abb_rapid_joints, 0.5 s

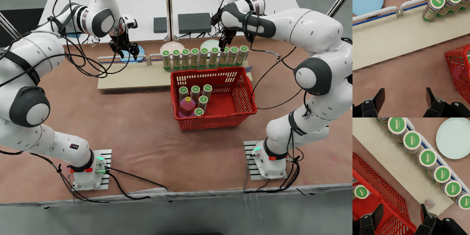R joints -2 2 25 -105 -2 108 -22, 530 -302 347, 0 0 -100, 71 -70 0, 66. L joints -15 -7 -14 -111 -6 106 -11, 450 231 391, 1 -8 -100, -31 -95 8, 72. Camera -293 11 1165, 44 -1 -90, -6 -100 -2
T_ROB_R: MoveAbsJ [-2.0,2.3,25.5,-105.1,-1.9,108.0,-21.8], vmax, fine, tool0;
T_ROB_R: g_MoveTo 66.1;
T_ROB_L: MoveAbsJ [-15.1,-6.8,-14.4,-110.6,-6.0,105.5,-11.4], vmax, fine, tool0;
T_ROB_L: g_MoveTo 71.8;

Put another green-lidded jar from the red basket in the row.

T_ROB_R: g_MoveTo 65.5;
T_ROB_L: MoveAbsJ [-18.5,-4.9,-18.6,-110.7,-6.7,111.4,-13.8], vmax, fine, tool0;
T_ROB_L: g_MoveTo 71.9;
